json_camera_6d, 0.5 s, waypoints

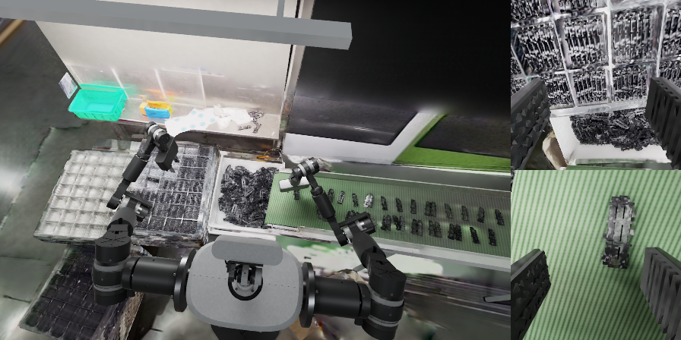R 193 99 1402, 8 30 95, 98 -17 -2, 50. L -406 -22 1378, 9 54 84, 20 -84 51, 55. Camera 1582, 2 -49 -87
{"right": {"position": [0.193, 0.099, 1.402], "rotation": [-0.159, -0.937, 0.310, 0.984, -0.175, -0.024], "gripper": 0.050}, "left": {"position": [-0.406, -0.022, 1.378], "rotation": [-0.976, -0.120, 0.181, 0.198, -0.836, 0.511], "gripper": 0.055}}

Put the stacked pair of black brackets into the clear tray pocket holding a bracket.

{"right": {"position": [0.219, 0.126, 1.443], "rotation": [-0.078, -0.935, 0.345, 0.989, -0.117, -0.094], "gripper": 0.049}, "left": {"position": [-0.406, -0.022, 1.378], "rotation": [-0.976, -0.122, 0.182, 0.200, -0.836, 0.511], "gripper": 0.055}}
